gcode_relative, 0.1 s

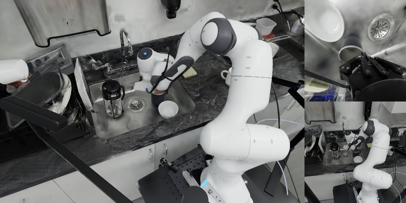R 628 -27 92, 19 -24 -95, 69 72 -4, 6. Camera -153 403 997, 57 -32 -75, -49 -87 0

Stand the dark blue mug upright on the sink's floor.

G91 G1 X-0.3 Y0.2 Z-3.6 A-0.1 B-0.1 C0.1 S0.2
